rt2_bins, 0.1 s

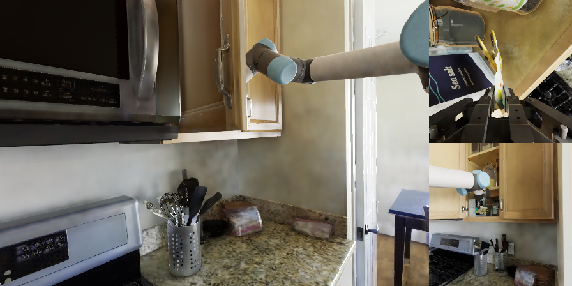R 733 75 597, 61 46 -65, -51 -39 -76, 11. Camera 178 614 497, 69 -72 -4, -72 -69 -3

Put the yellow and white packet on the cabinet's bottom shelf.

0 132 128 126 128 128 128 255
